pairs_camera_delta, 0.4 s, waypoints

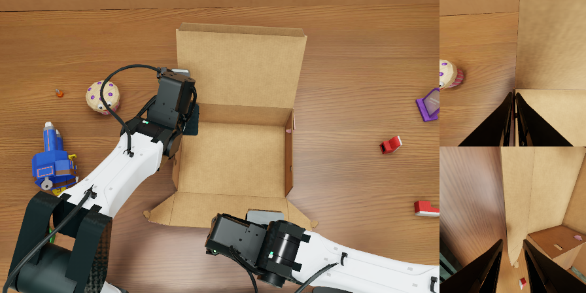R 80 164 804, 1 -2 100, 7 -100 -2, 30. L -90 -81 881, 3 -31 95, 100 6 -1, 5. Camera 902, 0 -35 -94

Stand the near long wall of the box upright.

R: position x=+3 y=+0 z=+2 rotation rx=+0.7 ry=+0.7 rz=-0.7 grip=+1 | L: grip=-5
